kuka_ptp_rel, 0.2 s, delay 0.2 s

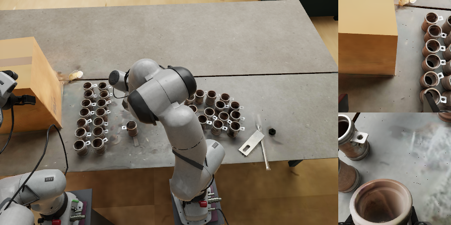R joints 43 21 -19 -126 -44 146 137, 558 -143 85, 32 -41 -85, -93 -31 -20, 57. L joints 6 -63 7 -161 2 125 7, 346 370 383, 46 1 -89, 3 -100 1, 88. Camera -279 -165 1193, 53 -6 -84, -12 -99 0

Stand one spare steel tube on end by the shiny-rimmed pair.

R: PTP_REL {A1 2.49, A2 2.98, A3 -1.14, A4 1.92, A5 -5.01, A6 -3.52, A7 0.34}
R: GRIP(17.6)
